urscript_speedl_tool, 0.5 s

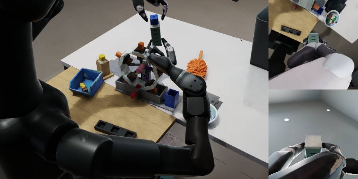R 70 478 806, -1 -39 92, -99 14 5, 32, tips -14 87 168, -12 133 175, -20 99 121, -39 101 117, -57 106 111. L 58 393 801, 10 93 -35, 99 -13 -4, 42, tips 8 95 165, 7 156 177, 24 114 117, 31 107 108, 55 106 110. Camera 834, -1 65 76, 100 2 0

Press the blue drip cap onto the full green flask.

speedl(in_tool([0.008, -0.001, -0.001, 0.01, 0.03, 0.06]), a=5) # right
rq_move(255) # right
set_thumb([0.000, 0.000, 0.000]) # right
set_index([0.000, 0.000, 0.000]) # right
set_middle([0.000, 0.000, 0.000]) # right
set_ring([0.000, 0.000, 0.000]) # right
set_little([0.000, 0.000, 0.000]) # right
speedl(in_tool([-0.015, -0.002, -0.092, 0.00, 0.00, 0.00]), a=5) # left
rq_move(108) # left
set_thumb([0.000, 0.000, 0.000]) # left
set_index([0.000, 0.000, 0.000]) # left
set_middle([0.000, 0.000, 0.000]) # left
set_ring([0.000, 0.000, 0.000]) # left
set_little([0.000, 0.000, 0.000]) # left
